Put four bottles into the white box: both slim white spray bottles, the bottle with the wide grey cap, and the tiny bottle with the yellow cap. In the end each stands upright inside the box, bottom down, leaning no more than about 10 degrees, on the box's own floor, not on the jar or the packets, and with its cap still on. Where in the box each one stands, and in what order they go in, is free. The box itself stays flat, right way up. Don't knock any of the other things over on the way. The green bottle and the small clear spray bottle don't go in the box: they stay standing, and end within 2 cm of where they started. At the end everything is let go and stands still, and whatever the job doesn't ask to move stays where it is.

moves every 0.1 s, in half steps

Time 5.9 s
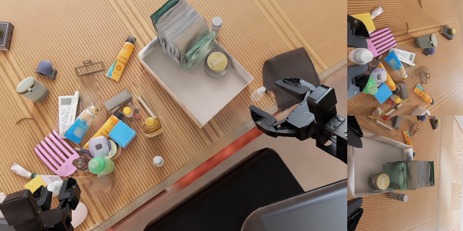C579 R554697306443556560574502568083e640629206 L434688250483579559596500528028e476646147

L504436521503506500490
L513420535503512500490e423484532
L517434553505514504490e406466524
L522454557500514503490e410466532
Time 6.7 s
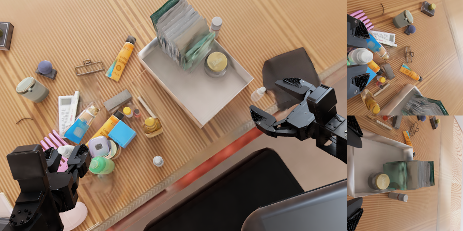C579 R554697306443556560574502568083e640629206 L444677271495578563600499509028e455642162

L532522560499516502490e451468528
L532526560499516502490
L532526560500516500490
L534522561500516500490e471486548
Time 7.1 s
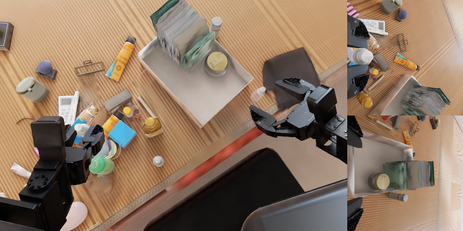C579 R554697306443556560574502568083e640629206 L451682283502578563600500498028e448638170

L534522561500516500490e471486551
L534522558499516502490
L536524558499516502490
L541522559500516500490
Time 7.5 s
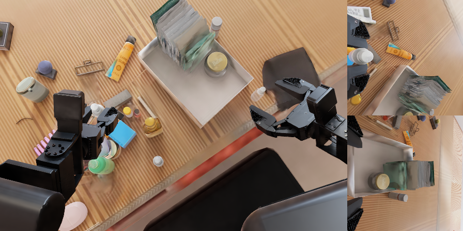C579 R554697306443556560574502568083e640629206 L458687295509578562599500486028e445637181

L542522557500516500490
L543522555502516501490
L546524552502516501490
L548526549500516500490
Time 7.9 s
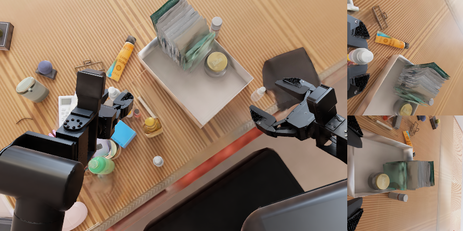C579 R554697306443556560574502568083e640629206 L467691306516578561597500475028e445638191

L551524549500516500490
L551524549500516500490
L553524546500516500490
L553524543500516500490
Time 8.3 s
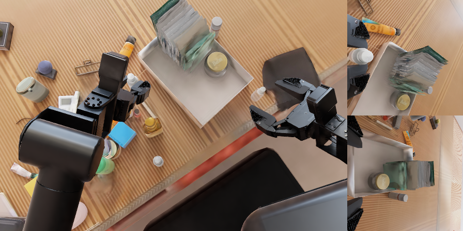C579 R554697306443556560574502568083e640629206 L478696316523578559593500464028e448639202

L556524542500516500490
L553526543499516502490
L556526542499518502490
L553524543502516501490
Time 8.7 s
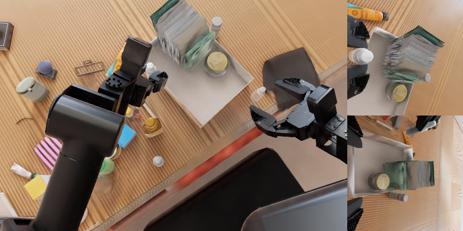C579 R554697306443556560574502568083e640629206 L489702324529578555589500453028e452638213

L553528540502516501490
L551534539500516500490
L545544534500514500490
L538552529499512502490
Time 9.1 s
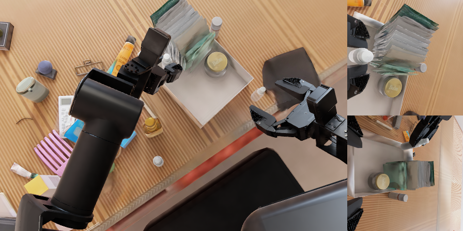C579 R554697306443556560574502568083e640629206 L499709332535577553583500444028e457638222

L528564519499508502490
L519564515
L508544503
L505540496
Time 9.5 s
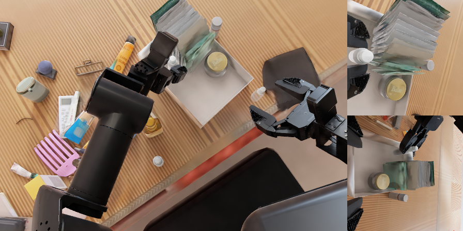C579 R554697306443556560574502568083e640629206 L502719335536578552582500443028e463640226

L504538501
L504544495
L502534497
L501518498
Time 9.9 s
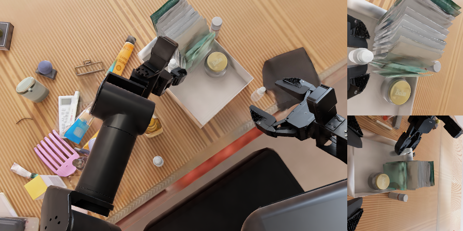C579 R554697306443556560574502568083e640629206 L502726335536578552582500443028e466641226

L502516497
L504516498
L502520497
L503518500
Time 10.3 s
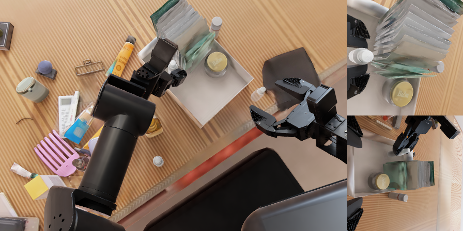C579 R554697306443556560574502568083e640629206 L502729335536578552582500443028e467641227

L504518498
L502518497
L502514497e500494507
L502508497e497492508
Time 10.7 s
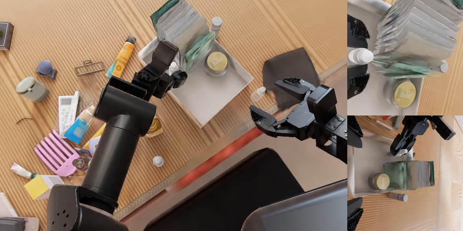C579 R554697306443556560574502568083e640629206 L503731335537577551582500442028e468641228

hold
L496502499
L496502499
L496502499
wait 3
L497500500500502500515
